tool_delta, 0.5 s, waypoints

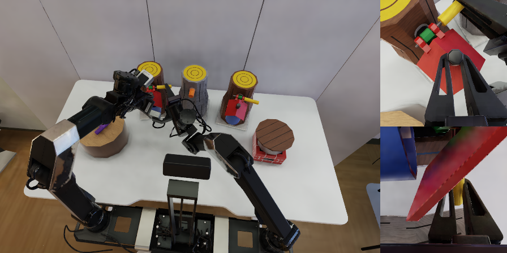R -71 664 616, -38 -27 88, 8 -96 -27, 12. L -130 647 558, 38 58 72, 80 18 -57, 14. Camera 865, 2 83 55, 100 -3 0

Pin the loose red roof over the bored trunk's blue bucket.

R510501502500500500488 L500501500500500500486
